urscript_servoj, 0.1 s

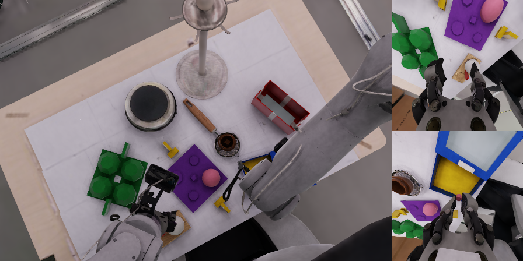R joints -11 -66 -46 -108 138 -3 -59, 184 -138 50, 2 -11 -99, -96 -28 1, 12. L joints 56 -45 -13 -112 50 17 -55, 249 107 92, 18 -23 -95, -78 -63 0, 59. Camera 230 20 1024, 16 -8 -98, -46 -89 0
servoj([-0.1976, -1.1482, -0.8002, -1.8895, 2.4101, -0.0524, -1.0233]) # right
rq_move(230) # right
servoj([0.9821, -0.7880, -0.2195, -1.9509, 0.8754, 0.2883, -0.9649]) # left
rq_move(130) # left

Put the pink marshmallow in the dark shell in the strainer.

servoj([-0.1512, -1.1886, -0.7726, -1.8338, 2.4426, 0.0372, -1.0368]) # right
rq_move(240) # right
rq_move(128) # left
